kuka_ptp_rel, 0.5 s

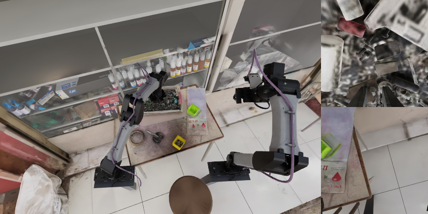R joints -13 74 91 -80 -6 -11, 271 -354 310, 45 1 -89, 0 -100 -1, 90. L joints -29 151 137 -76 1 -49, 437 64 30, -1 -1 -100, 33 -94 0, 13. Camera -144 68 947, 51 -2 -86, -5 -100 0

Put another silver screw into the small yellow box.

L: PTP_REL {A1 -1.29, A2 -7.80, A3 -2.21, A4 -0.86, A5 -0.09, A6 -1.27}
L: GRIP(0.0)
